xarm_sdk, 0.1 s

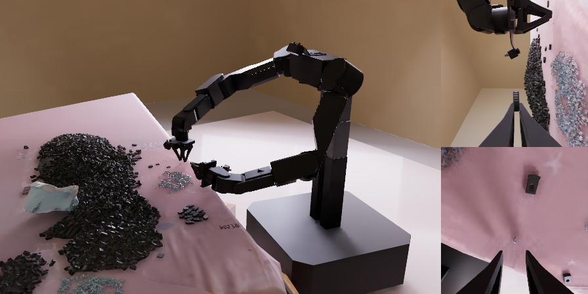R 525 -206 23, -1 2 -100, 52 -86 -2, 26. L 544 32 85, 40 -91 12, 9 -9 -99, 6. Camera 1043 1681 791, -33 -88 -34, -94 35 0
right.set_servo_cartesian([525.0, -205.9, 22.8, -179.1, -0.2, 31.2])
right.set_gripper_position(224)
left.set_servo_cartesian([544.3, 32.3, 84.6, -83.3, 2.6, -155.8])
left.set_gripper_position(50)

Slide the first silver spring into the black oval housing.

right.set_servo_cartesian([527.0, -209.7, 22.8, -179.7, -0.1, 31.0])
right.set_gripper_position(227)
left.set_servo_cartesian([547.0, 37.8, 85.6, -83.2, 2.5, -155.2])
left.set_gripper_position(0)
